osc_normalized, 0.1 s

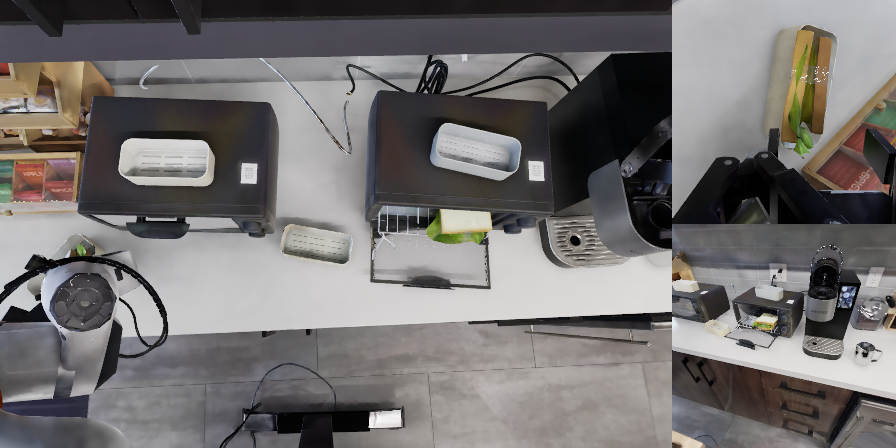R 527 486 157, 17 55 -82, 38 73 57, 65. Camera 452 9 963, 21 -3 -98, 0 -100 3

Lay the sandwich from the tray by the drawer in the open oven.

[-0.001, 0.002, -0.005, 0.013, 0.006, -0.015, -0.47]
